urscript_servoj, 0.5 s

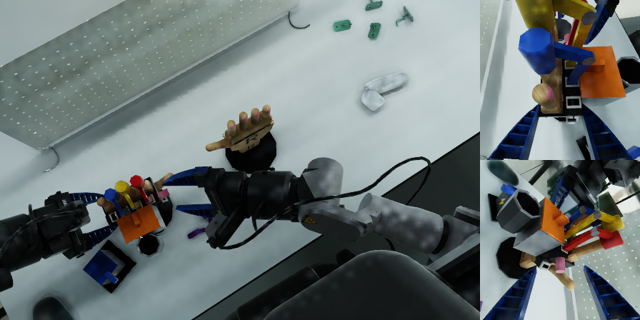R joints -2 -24 33 -116 136 -31 1, 348 57 165, 52 78 -35, 62 -6 78, 67. L joints -46 63 -50 -68 -55 -70 11, 392 194 149, -5 -73 -68, -99 10 -3, 54. Camera 189 9 1055, 17 -10 -98, -53 -85 0
servoj([-0.0364, -0.4220, 0.5777, -2.0233, 2.3684, -0.5388, 0.0244]) # right
rq_move(88) # right
servoj([-0.8087, 1.0936, -0.8659, -1.1807, -0.9623, -1.2206, 0.1928]) # left
rq_move(121) # left

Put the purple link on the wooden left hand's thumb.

servoj([-0.1706, -0.5748, 0.5898, -1.8067, 1.7726, -0.6903, 0.0067]) # right
rq_move(85) # right
servoj([-0.8101, 1.0920, -0.8667, -1.1788, -0.9621, -1.2226, 0.1930]) # left
rq_move(142) # left
